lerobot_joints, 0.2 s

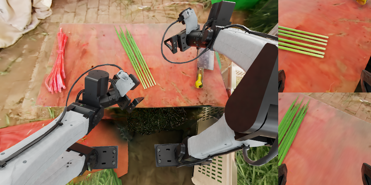R joints -12 105 71 -14 -36 -32, 476 -181 133, 66 46 -60, 57 -82 -1, 97. L joints -18 70 19 10 31 22, 255 4 74, 46 -69 -56, -82 -57 3, 97. Camera 56 -2 554, 36 -3 -93, -3 -100 2
{"right_j1.pos": -12.0, "right_j2.pos": 104.7, "right_j3.pos": 70.9, "right_j4.pos": -13.8, "right_j5.pos": -35.6, "right_j6.pos": -32.0, "right_grip.pos": 99, "left_j1.pos": -18.4, "left_j2.pos": 70.1, "left_j3.pos": 19.4, "left_j4.pos": 10.4, "left_j5.pos": 31.0, "left_j6.pos": 21.6, "left_grip.pos": 99}

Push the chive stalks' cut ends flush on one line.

{"right_j1.pos": -12.0, "right_j2.pos": 104.7, "right_j3.pos": 70.9, "right_j4.pos": -13.8, "right_j5.pos": -35.6, "right_j6.pos": -32.0, "right_grip.pos": 100, "left_j1.pos": -16.9, "left_j2.pos": 67.3, "left_j3.pos": 20.3, "left_j4.pos": 6.1, "left_j5.pos": 33.2, "left_j6.pos": 24.0, "left_grip.pos": 100}
